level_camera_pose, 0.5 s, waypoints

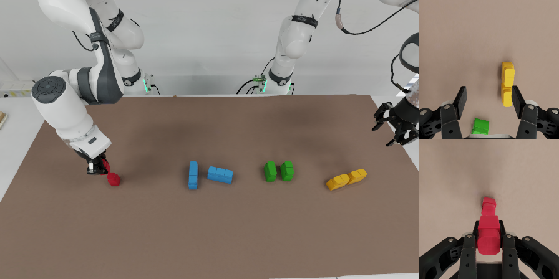R -343 673 366, -1 100 -1, 17 -1 -99, 31. L 601 598 454, -1 100 0, 27 0 -96, 66. Camera 791, 2 81 59, 100 -2 0
R414668341499600499517499401031 L650650364499600500527500404066

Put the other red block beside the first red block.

R430671342500600500507500400000 L650650364499600500528500404066
